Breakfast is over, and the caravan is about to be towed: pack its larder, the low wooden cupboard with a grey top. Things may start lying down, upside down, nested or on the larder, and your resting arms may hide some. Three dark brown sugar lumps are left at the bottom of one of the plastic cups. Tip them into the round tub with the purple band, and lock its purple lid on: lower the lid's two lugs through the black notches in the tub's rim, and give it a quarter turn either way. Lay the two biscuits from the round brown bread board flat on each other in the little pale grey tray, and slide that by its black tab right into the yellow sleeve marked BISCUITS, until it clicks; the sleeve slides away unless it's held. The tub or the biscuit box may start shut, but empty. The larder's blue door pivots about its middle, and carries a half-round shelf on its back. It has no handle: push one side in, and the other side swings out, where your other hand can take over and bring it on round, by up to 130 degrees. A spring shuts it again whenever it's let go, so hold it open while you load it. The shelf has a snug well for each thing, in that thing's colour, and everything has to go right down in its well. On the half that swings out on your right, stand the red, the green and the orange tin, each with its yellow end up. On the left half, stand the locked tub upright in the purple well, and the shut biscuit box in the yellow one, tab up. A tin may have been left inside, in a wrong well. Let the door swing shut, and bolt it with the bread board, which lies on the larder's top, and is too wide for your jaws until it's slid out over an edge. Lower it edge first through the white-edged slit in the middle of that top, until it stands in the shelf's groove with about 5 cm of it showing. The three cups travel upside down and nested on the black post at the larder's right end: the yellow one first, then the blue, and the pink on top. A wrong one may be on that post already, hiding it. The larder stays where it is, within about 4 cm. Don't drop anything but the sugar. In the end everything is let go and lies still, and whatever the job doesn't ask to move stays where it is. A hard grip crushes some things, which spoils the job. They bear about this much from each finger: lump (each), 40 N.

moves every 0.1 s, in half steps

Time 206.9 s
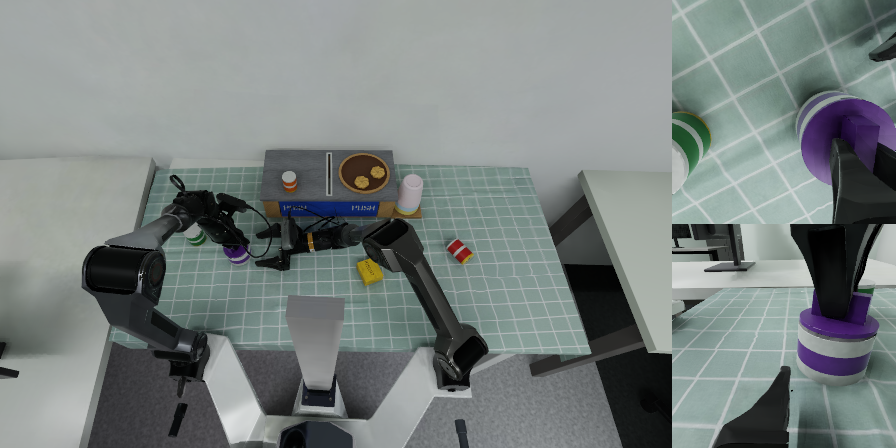C558 R449726362401514491491502600079 L437723361510599511590496456013

L499510503512496519490
L499508503507496512490
L497506503505496507490
L496506502
L496506502
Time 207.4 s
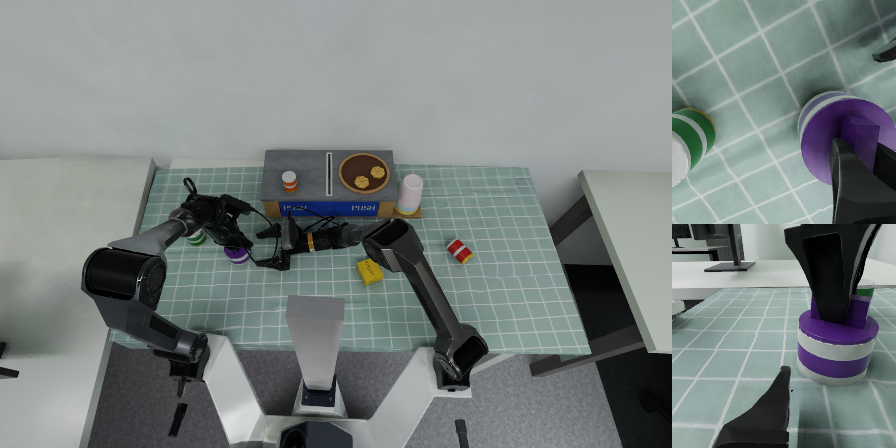C558 R449726362401514491491502600079 L437723361503599514590503457013

L494506502
L495506504
L494506502
L495506504
L495506504
L494506502
L494504502
L495506504
L494506502
R478502501 L494504502
R459504500 L497504503
R463504500 L497506503
